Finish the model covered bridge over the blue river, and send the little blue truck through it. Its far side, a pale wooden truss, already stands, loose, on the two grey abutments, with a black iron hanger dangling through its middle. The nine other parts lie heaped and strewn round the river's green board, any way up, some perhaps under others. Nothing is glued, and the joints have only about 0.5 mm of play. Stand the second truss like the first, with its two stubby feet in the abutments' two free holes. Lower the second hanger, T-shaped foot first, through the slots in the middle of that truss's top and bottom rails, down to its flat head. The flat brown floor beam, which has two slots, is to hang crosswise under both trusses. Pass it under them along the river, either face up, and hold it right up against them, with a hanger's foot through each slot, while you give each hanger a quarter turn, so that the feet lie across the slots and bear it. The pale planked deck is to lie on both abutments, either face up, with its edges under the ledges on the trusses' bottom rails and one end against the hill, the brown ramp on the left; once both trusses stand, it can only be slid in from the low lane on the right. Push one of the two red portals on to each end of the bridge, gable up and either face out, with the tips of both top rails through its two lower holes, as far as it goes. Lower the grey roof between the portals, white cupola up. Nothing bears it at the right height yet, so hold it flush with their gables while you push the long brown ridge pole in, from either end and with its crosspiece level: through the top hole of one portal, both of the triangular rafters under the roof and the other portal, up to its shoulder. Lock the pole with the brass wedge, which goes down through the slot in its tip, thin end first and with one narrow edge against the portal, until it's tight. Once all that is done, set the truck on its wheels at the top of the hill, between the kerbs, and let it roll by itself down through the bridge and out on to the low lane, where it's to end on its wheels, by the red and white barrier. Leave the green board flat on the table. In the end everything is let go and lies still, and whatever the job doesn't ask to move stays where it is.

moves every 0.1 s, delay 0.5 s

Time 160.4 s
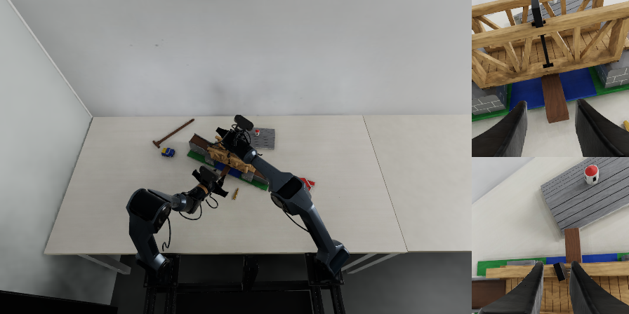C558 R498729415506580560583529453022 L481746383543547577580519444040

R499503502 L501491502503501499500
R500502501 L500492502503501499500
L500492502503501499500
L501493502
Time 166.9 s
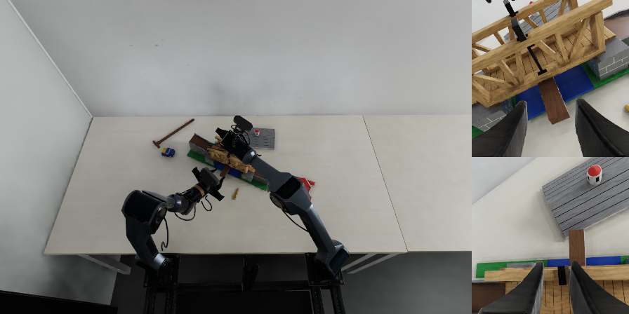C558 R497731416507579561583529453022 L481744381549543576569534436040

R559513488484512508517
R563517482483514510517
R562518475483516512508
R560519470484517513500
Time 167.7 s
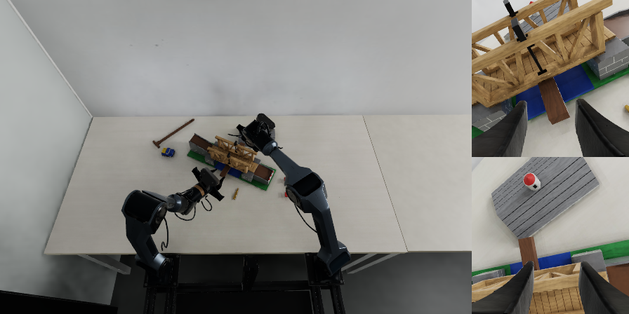C558 R519730411507591541572524434038 L481744381549543576569534436040

R540524452486526517500
R536524450486527517500
R528522453488526515500
R523520456490525514500
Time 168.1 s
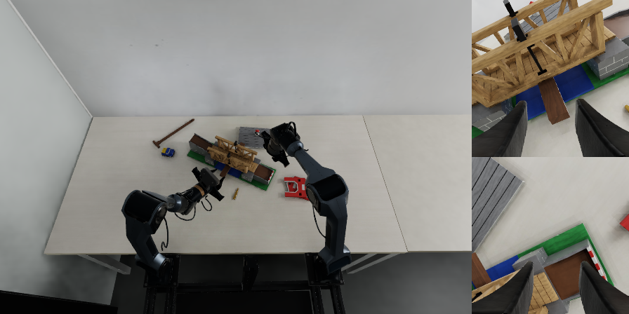C558 R536735400501597524555519419039 L481744381549543576569534436040

R516518465492522511500
R512517472494519509500
R506517483497512506500
R502518491498507503500
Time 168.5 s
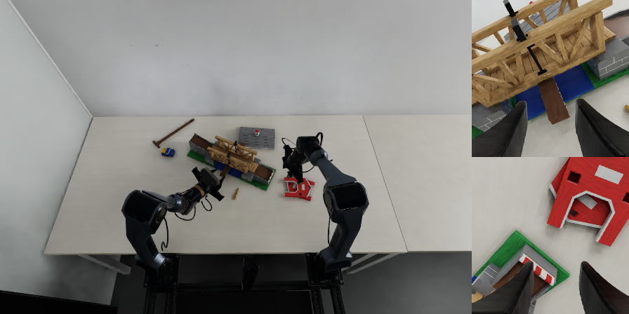C558 R552743381486599506523509403039 L481744381549543576569534436040

R501513497500504501500
R501508499
R502507498
R501506498
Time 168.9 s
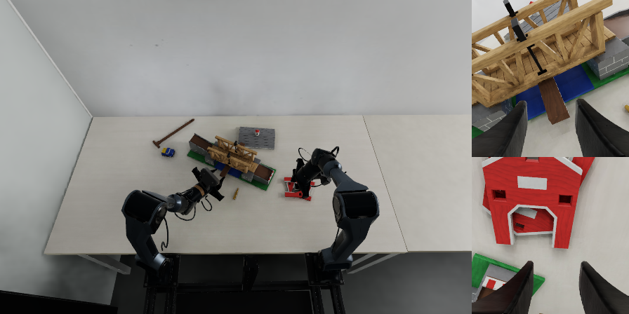C558 R558748369475597500500500400039 L481744381549543576569534436040

R501506498
R501506498
R501505498
R501504498
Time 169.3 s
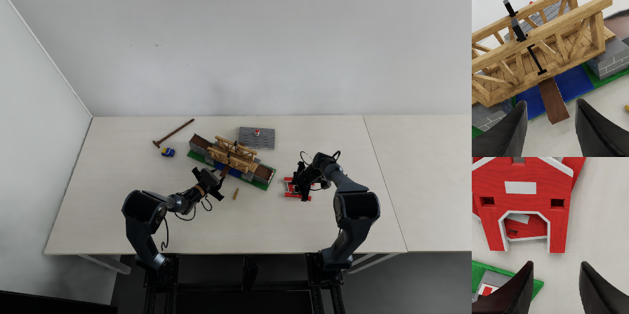C558 R558750368474596502497501400039 L481744381549543576569535436040

R501502499
hold
hold
hold
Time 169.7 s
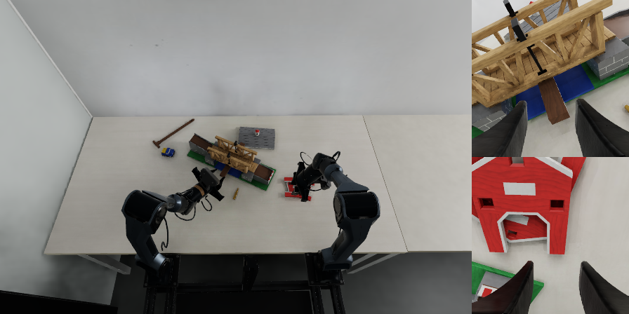C558 R558751368474596502496501400039 L481744381549543576569535436040

R501510501
R500518501
R500516501
R499515501
R498513501
R498513500
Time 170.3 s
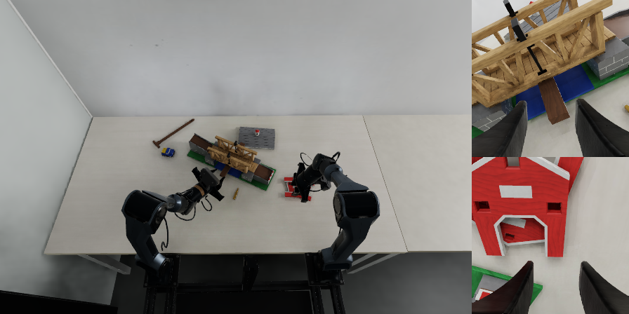C558 R558752368474596501496500400039 L481744381549543576569535436040

R497511500
R497510500
R496507500
R497507500
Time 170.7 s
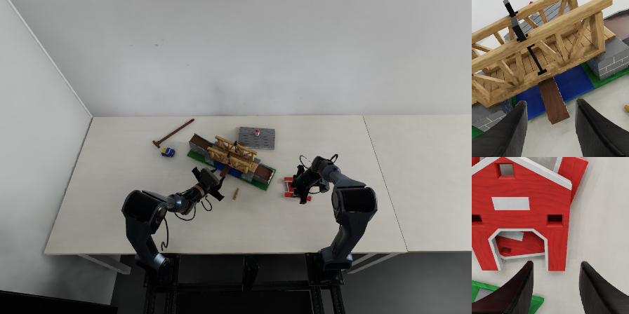C558 R558757368474596501494499400039 L481744381549543576569535436040

R496508500
R496508499
R496505499
R497502499
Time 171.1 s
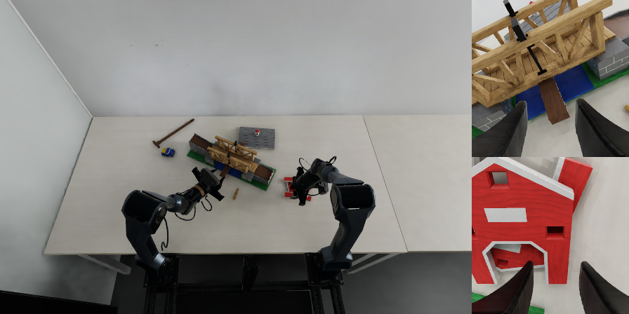C558 R558761368474596501493499400039 L481744381549543576569535436040

R497500499
R497500499
R497500499
R497500499
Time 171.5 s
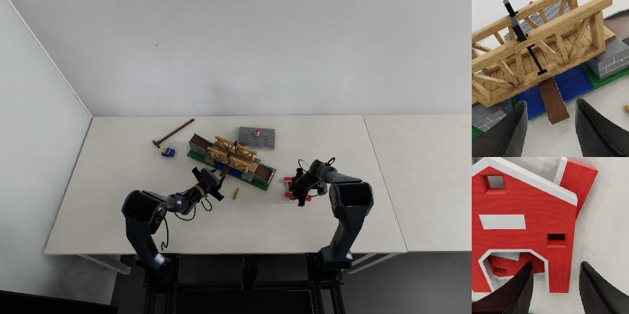C558 R558763368474596501493499400039 L481744381549543576569535436040

R498500499
hold
hold
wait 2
R500500500500500500461
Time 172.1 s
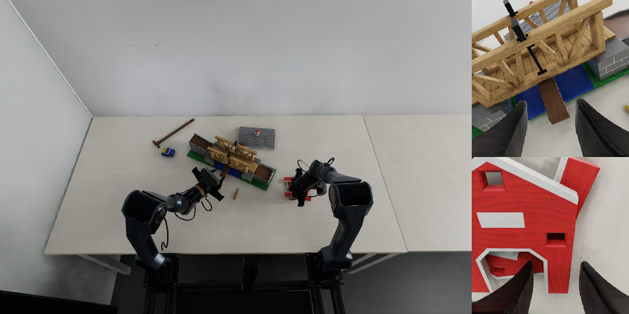C558 R557764368474596501494500400039 L481744381549543576569535436040

R500500500500500500461
R500500500500500500477
R500500500500500500480
R500500500500500500480
R500500500500500500480
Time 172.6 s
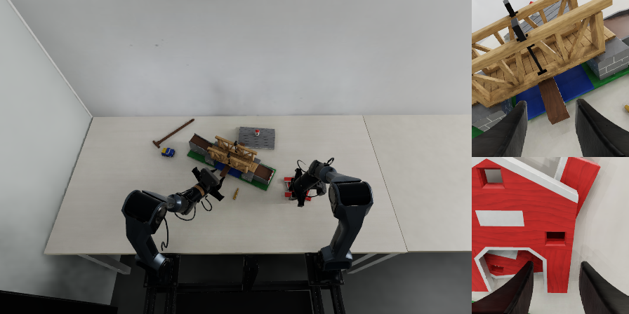C558 R557764368474596501495500400031 L481744381549543576569535436040

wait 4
R501493500 L503490503501501496486
R501487501 L506481505502501493486
R501481503501499499490 L510463507504503487493
R500475504502497499490 L514448509507504483500
R500476511508491496490 L516432508509506478500
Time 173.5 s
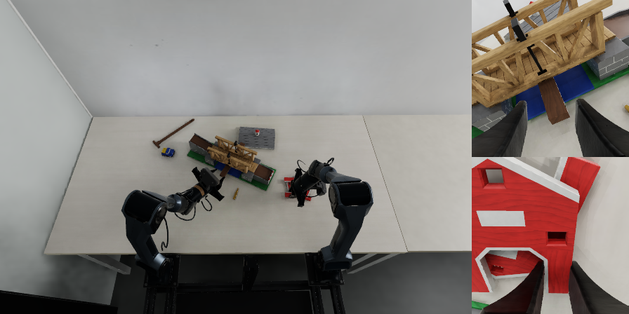C558 R557764368474596501495500400021 L481744381549543576569535436040

R500479516513486494490 L517423504509508476500
R499483523519479491490 L516419498508510476500
R499485530524474489490 L515419493507512478500
R498485536527471488490 L512428489506512481500
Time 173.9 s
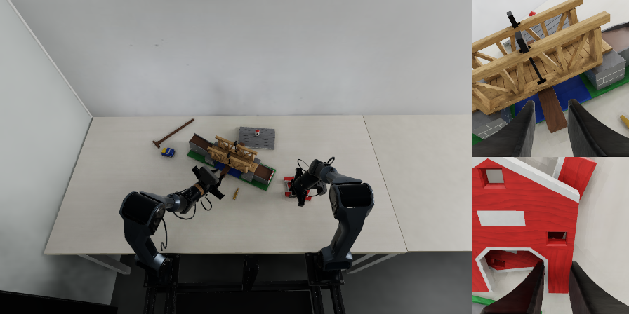C558 R557762368474596501495500400021 L482741382552540575570531435027

R496484538528470487490 L510436487505512484500
R493482536528469486490 L511449490503510489500
R491480535528469485490 L513458493502509492500
R488478533529469484490 L513473500502505495500
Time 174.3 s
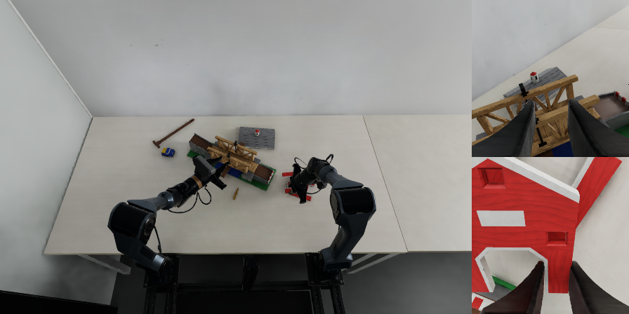C558 R556757371478597509512511401021 L487716383567517573570518431027

R486476533529469484490 L513484506502502497500
R482472531529469484490 L509490507
R479469530529470484490 L505495506
R476465527530471483490 L501496505
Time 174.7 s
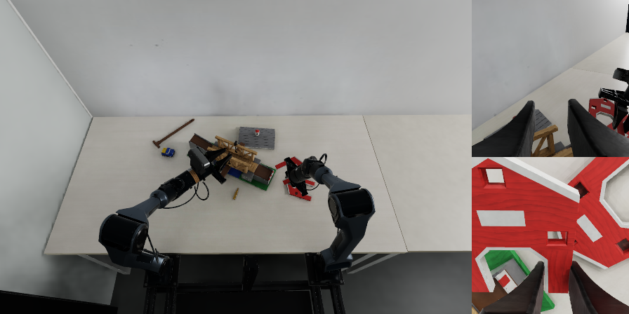C558 R554753382484594530546534418021 L492698380577502564564510423027

R474463525530471483490 L500497505
R471460522531471483490 L500497505
R469458520531471484490 L500497505
R466455516532472484490 L500497504
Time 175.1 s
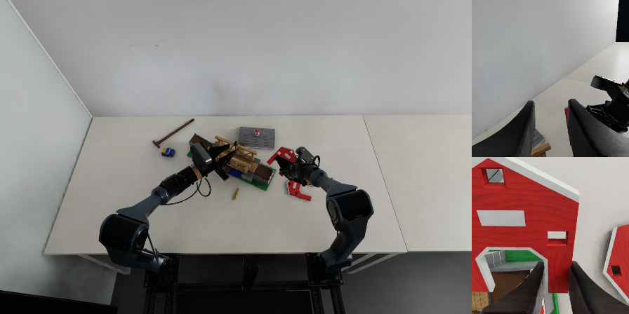C558 R549748391484585551576544451021 L495694380579499561561509421027

R464453512533473484490 L500498502
R462451507534474484490
R461449504534476485490
R462449500534478486490
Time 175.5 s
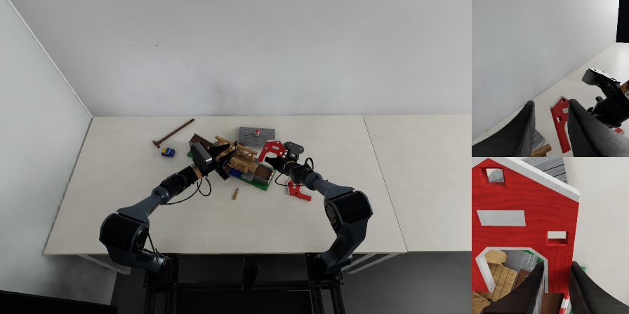C558 R541741397479572566591539487021 L495694380579498561561509421027

R463449497534479487490
R467454494530482489490
R471457492527484491490
R477463492522488494490
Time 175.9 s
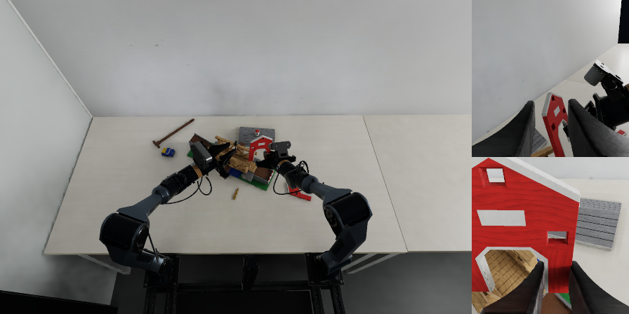C558 R528729400465551579594516531021 L495693381579498562562509422027

R482468492519491496490
R489476495513494498490
R494481497508497500490
R497485499505498501490
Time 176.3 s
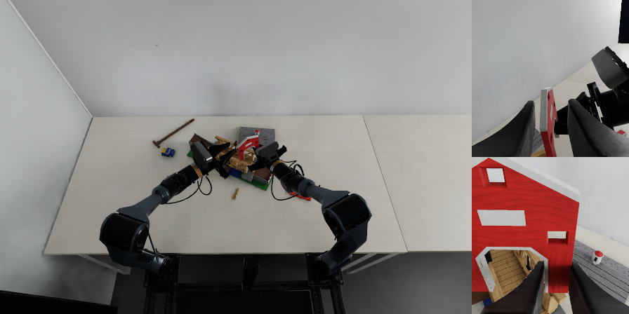C558 R517718399452531582584489553021 L495693381578498562562509422027

R498486500504499502490
R498486500504499502490
R498486500504499502490
R498488500504499502490
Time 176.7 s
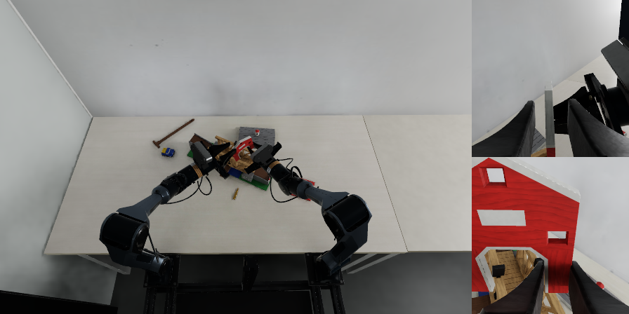C558 R512713397446522581578476558021 L495693381578498562562509422027

R499491500
R499494500
R500497500
R500499501
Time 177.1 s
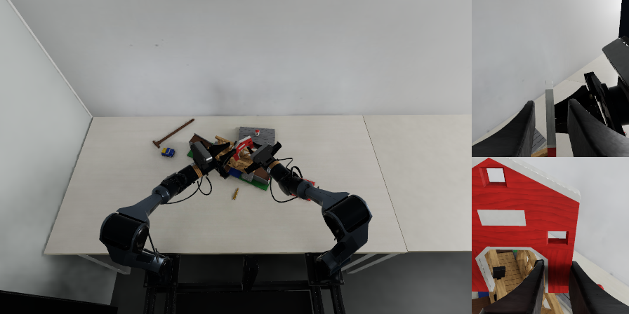C558 R512712396445520581577475558021 L495693381578498562562509422027

hold
hold
L507501505
L513501509499499500500
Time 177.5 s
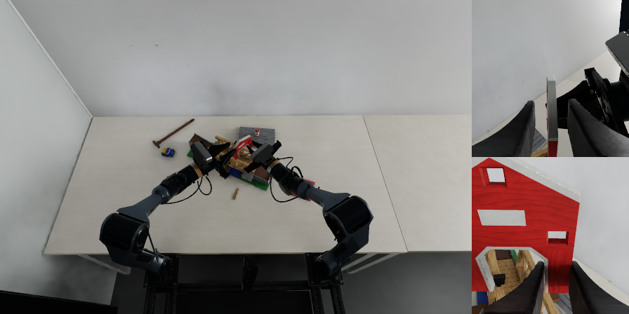C558 R511709396444517581577474558021 L495693381578498562562509422027

L511502508
L510503509
L509503509
L510503509
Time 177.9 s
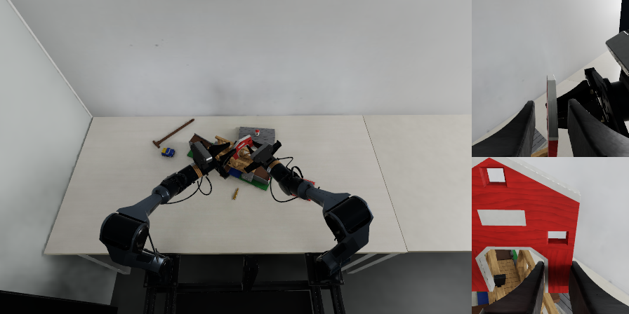C558 R511709396444517581577474559021 L495693381579498562562509422027

L508503508
L508503507
L505503505
L505503505
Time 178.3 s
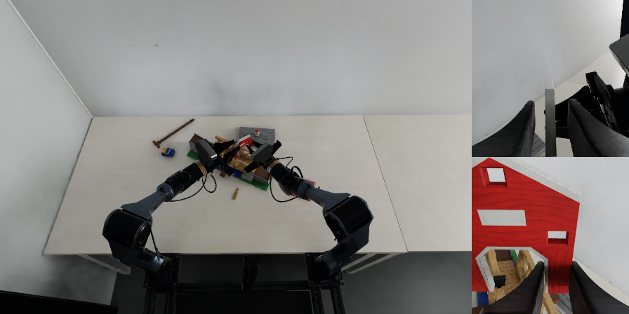C558 R511709396444517581577474559021 L499692384578498562562509422027

L506502505
L506502506
L504503504
L502503503
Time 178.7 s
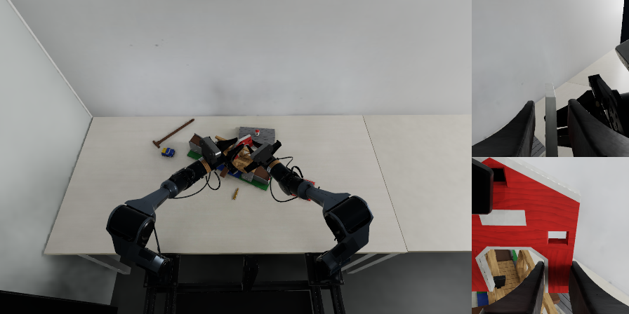C558 R511709396444517581577474559021 L502692386578498563562509422027

L501503502
L500503501
L500503501
L500503501
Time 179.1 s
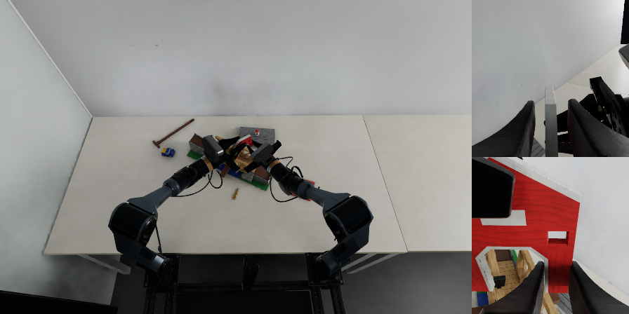C558 R511709396444517581577474559021 L503692387578498563562509422027

L500503501
hold
hold
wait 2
L500500500500500500473
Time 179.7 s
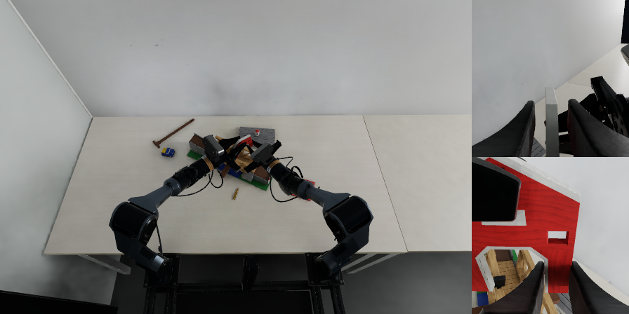C558 R511709396444517581577474559021 L504693388578499563562508422027

L500500500500500500473
L500500500500500500488
L500500500500500500493
L500500500500500500493
L500500500500500500493
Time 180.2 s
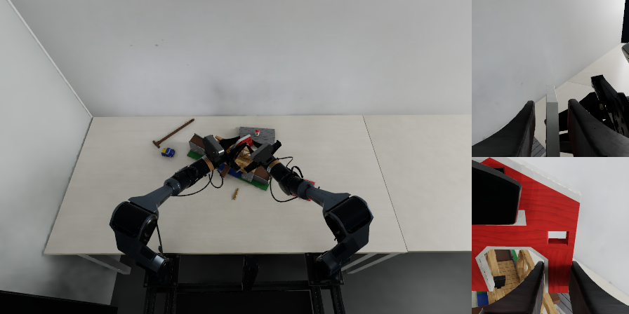C558 R511709396444517581577474559021 L504693388578499563563508422020

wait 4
R500501500500500500519
R500500500500500500519
R500500500500500500514
hold
hold
hold
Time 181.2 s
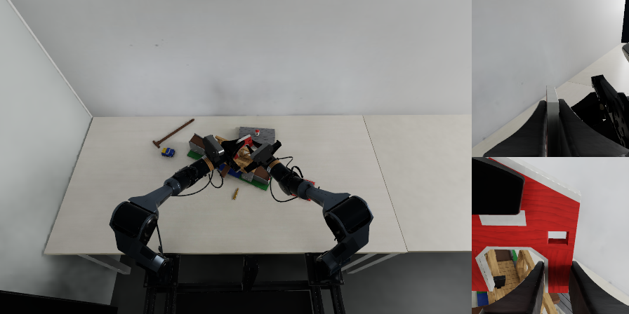C558 R511709396444517581577474559023 L504693388578499563563508422008

hold
R503501497
R506500494
R509500490
R511498486499501499500
R512497485
R511498486
R510501488
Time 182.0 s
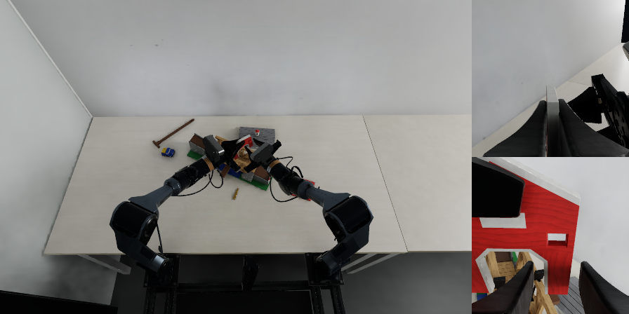C558 R511709396444517581577474559038 L504693388578499563563508422008

R508503492
R507503492
R508503492
R509503491
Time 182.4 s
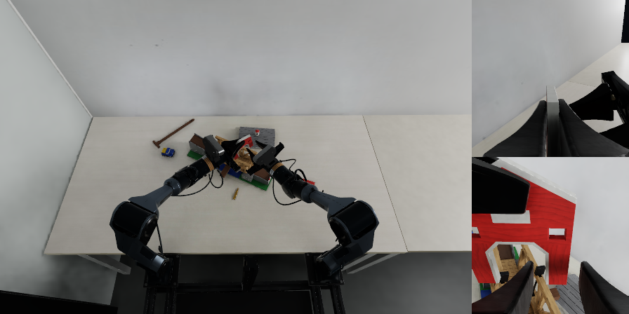C558 R513707392444516581577474559038 L504693388578499563563508422008

R509502491
R508503493
R506503495
R505504497
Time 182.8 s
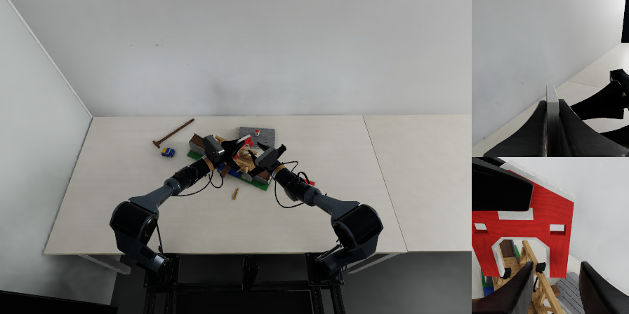C558 R515707390444516581577474559038 L504693388578499563563508422008

R505504498
R504504498
R504504498
R504503498
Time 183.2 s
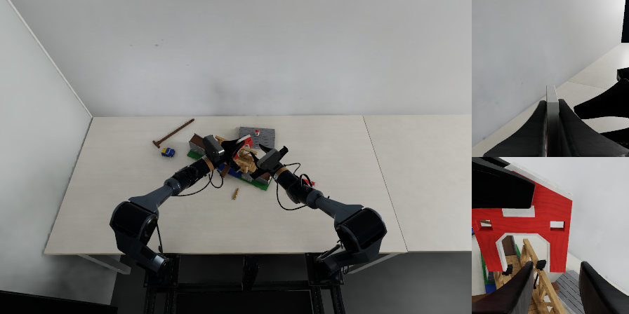C558 R516706388444516581577474559039 L504693388578499563563508422008

R503502499
hold
hold
hold
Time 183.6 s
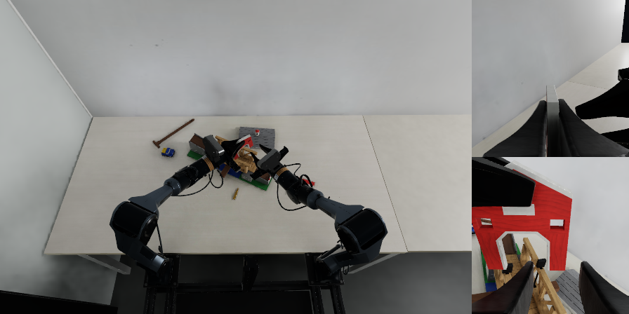C558 R516706388444517581577474559039 L504693388578499563563508422008

hold
R503499495 L501491505502499501493
R506499490 L501482511504497502493
R503510487497499500500 L501467518506493504493
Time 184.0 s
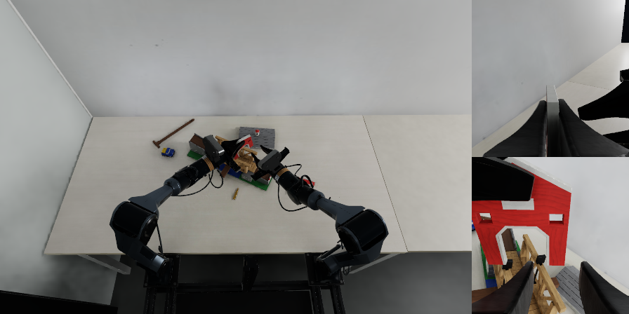C558 R517707387444518581577474558039 L504693388578499563563508422008

R498522486495498500500 L500456521508491505493
R491538485491496500500 L493445525509488505493
R486547484489495500500 L486437528509485504493
R484550484488495500500 L469443533506482502493
R485548483489495500500 L456452536504480501493
R487538485492496501500 L443467538501480500493
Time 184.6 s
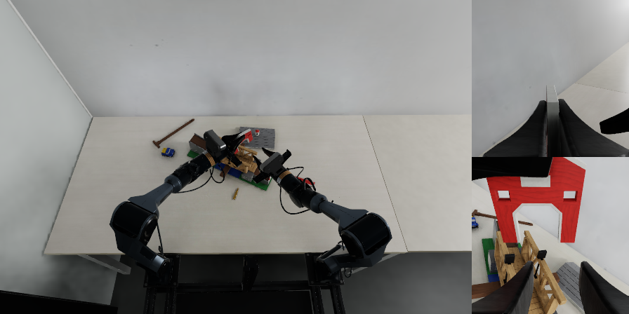C558 R519707385444518581577474558039 L504689391576499565565512425008

R489530487493497501500 L435477539500479500493
R492517492496498501500 L432486535498480499493
R494508496 L431492532498481498493
R496503498 L429498530497482497493
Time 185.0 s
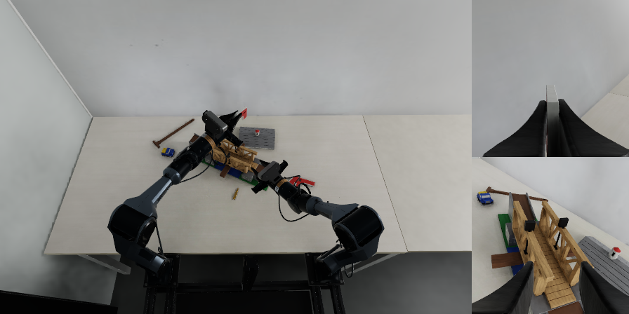C558 R517724379443530576575481564039 L499669403563496577576523439008

R496502499 L428503528497483497493
R496502499 L431515526495484497493
R496502499 L434524525493485497493
R497501499 L456543521490491497493
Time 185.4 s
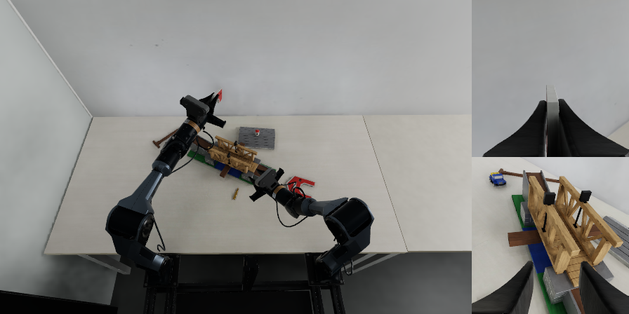C558 R515732376441536572573485567039 L478662415544496590588523458008

L476559517488497495493
L507568509487504496493
L530568502488509497493
L543563495490512498493
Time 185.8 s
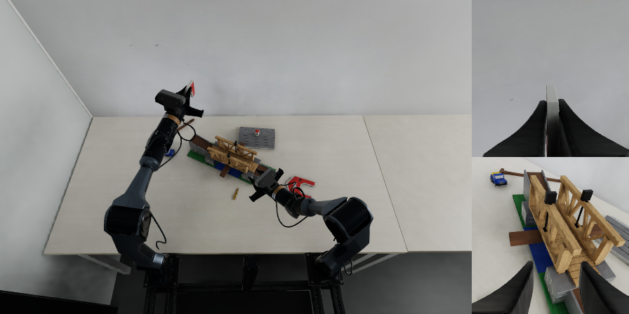C558 R515733375441536572573486567039 L457663422527497596595519474008

L547560491491514497493
L544558488491513497493
L541557486492512497493
L533552486493509498493
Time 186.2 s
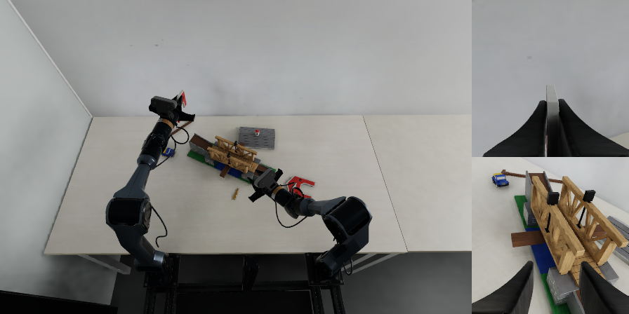C558 R514733375440536572572486568039 L447682428521510597597511478008

L526547488495507498493
L516538492497504499493
L509532495
L504526498
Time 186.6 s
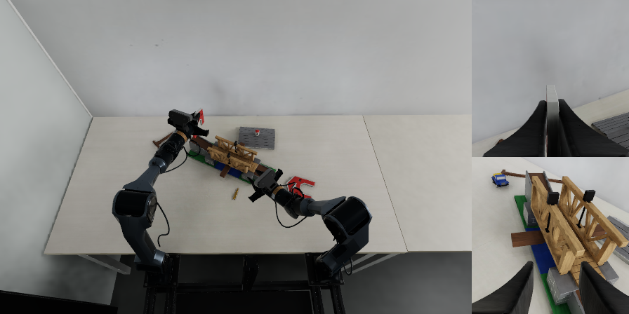C558 R514733375440536572572486568039 L461703425535521592593505464008

L502523499
L501520499
L501518499
L501512499
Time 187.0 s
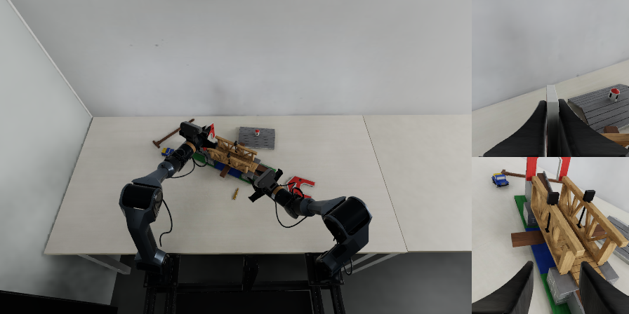C558 R514733375440536572572486568039 L469717422541526587590500457008

L501506499
L501502498
L501501498
L501502498
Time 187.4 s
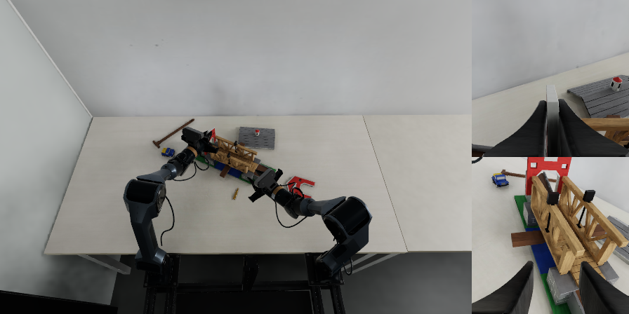C558 R514733375440536572572486568039 L470726421541526587590500457008

L501501499
hold
hold
hold
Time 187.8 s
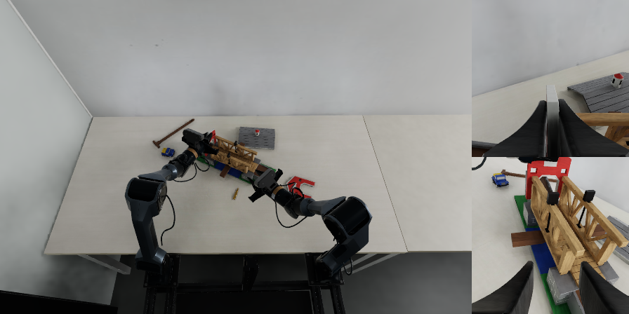C558 R514733375440536572572486568039 L470727421542526587590500457008

hold
hold
hold
hold
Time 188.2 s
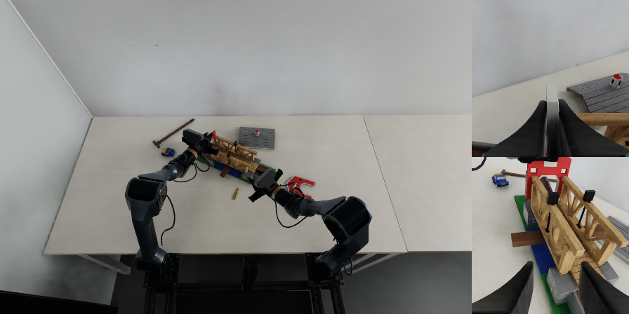C558 R514733375440536572572486568039 L470727421542526587590500457008

L499501499500501499493
L498503498499501497493
L499504498
L499504499
L499504500
L499504500
L499504500
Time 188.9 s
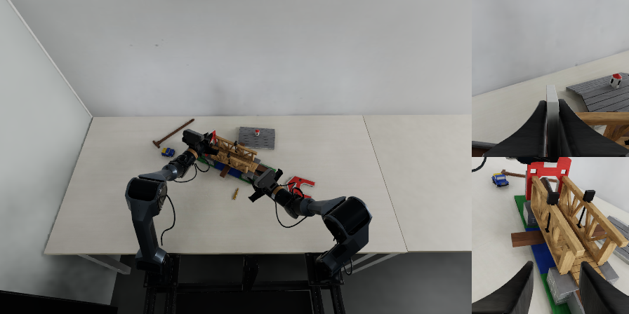C558 R514733375440536572572486568039 L470728421542525587590499456008

L499504500
L500504501
L501504501
L500503502
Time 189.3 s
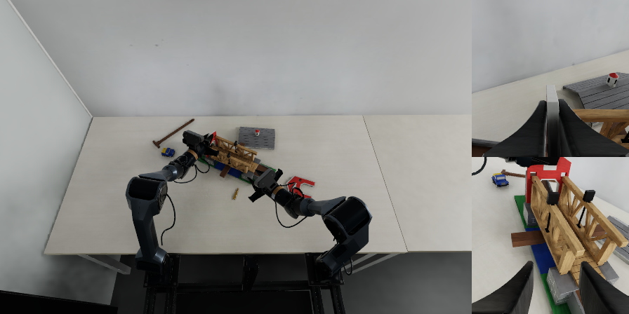C558 R514733375440536572572486568039 L470729420544525586590498456008

L499503503
L500503504
L500503505
L499500504
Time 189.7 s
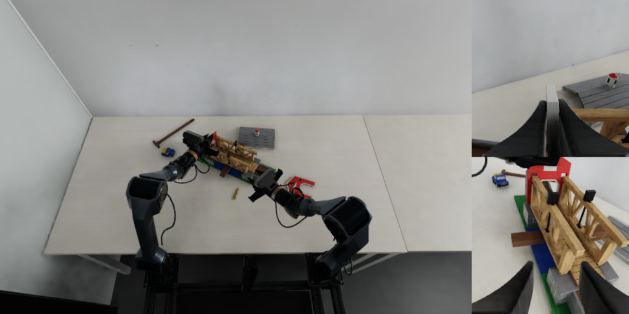C558 R514733375440536572572486568039 L471729421544524586589497455008

L497499502
L496500500
L496500499
L499501500
